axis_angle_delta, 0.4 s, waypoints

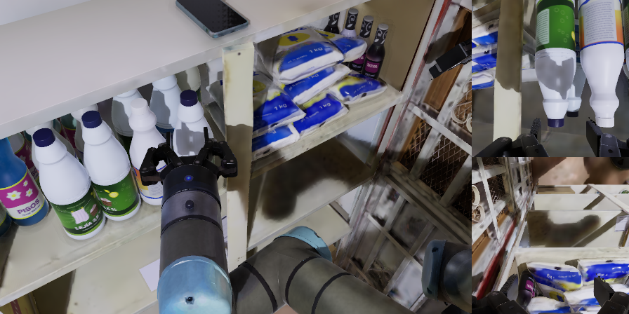R 376 -285 219, 48 -1 -88, 1 100 0, 87. L 458 256 239, 89 -42 -19, 42 91 0, 55. Camera 20 443 712, 57 -36 -74, -54 -84 0

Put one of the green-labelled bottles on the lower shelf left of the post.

left position: 1.7 -0.2 0.6; rotation: -0.34 -0.67 -0.66 10.6; gripper: 5.6
